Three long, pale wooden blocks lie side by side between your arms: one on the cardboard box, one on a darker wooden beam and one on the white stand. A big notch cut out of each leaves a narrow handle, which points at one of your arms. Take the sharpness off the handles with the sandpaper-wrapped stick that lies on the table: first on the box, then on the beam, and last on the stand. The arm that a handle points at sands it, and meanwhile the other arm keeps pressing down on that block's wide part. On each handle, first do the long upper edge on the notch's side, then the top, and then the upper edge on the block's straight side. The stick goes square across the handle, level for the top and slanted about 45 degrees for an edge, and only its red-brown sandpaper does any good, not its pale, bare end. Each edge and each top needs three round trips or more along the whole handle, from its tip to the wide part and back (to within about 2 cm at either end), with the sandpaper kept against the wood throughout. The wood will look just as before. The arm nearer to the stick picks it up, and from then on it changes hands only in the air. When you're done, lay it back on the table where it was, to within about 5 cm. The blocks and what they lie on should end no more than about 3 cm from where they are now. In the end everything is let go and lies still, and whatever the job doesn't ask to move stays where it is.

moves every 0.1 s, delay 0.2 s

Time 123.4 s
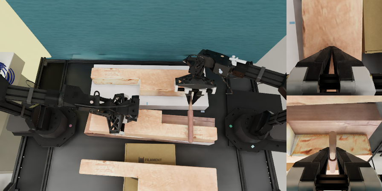C569 R542686311499589454600498495010 L487690292548588500495502400000

R452495504 L494510500500500504500
R460495503 L494511500500499504500
R466494503501501502491 L494510500500499504500
R475493502502501502491 L494510500500500504500
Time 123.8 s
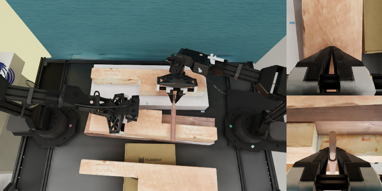C569 R526686313499589455600498495010 L487690292548588500495502400000

R482494501503501501491 L494510500500500504500
R492494501503501501491 L494511501500499504500
R499493501503501501491 L494510500500499504500
R510494500502502501491 L494510500500500504500
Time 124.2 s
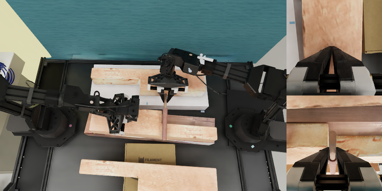C569 R520686313500590457600498495010 L487690292548588500495502400000

R519494500503501502491 L494510501500500504500
R531495499503501502491 L494511500500499504500
R537495499502501502491 L495510500500500504500
R543494500502502502491 L494510500500500504500
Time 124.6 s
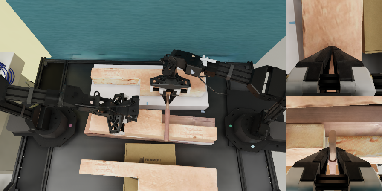C569 R526686311500591458600498496010 L487690292548588500495502400000

R547495501502502502491 L494511500500499504500
R550495500502502502491 L494511501500499504500
R552496499 L494511500500500504500
R551497499 L494510500500500504500
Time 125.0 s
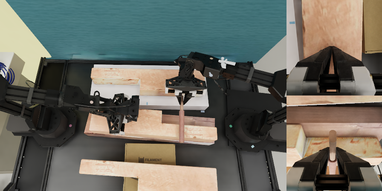C569 R542686311500592460600498496011 L487690292548588500495502400000

R550498499 L494510500500499504500
R546498499502502501491 L494511500500499504500
R543498498 L494511500500500504500
R536499498 L494510501500500504500
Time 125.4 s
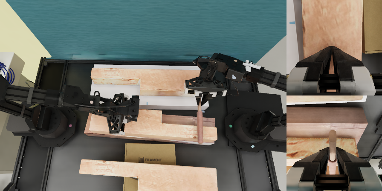C569 R560686310499592461600499495011 L487690292548588500496502400000

R530500499 L494510500500499504500
R521501500501501500491 L495510500500499504500
R514501500 L494510500500500504500
R507500501 L494510500500500504500
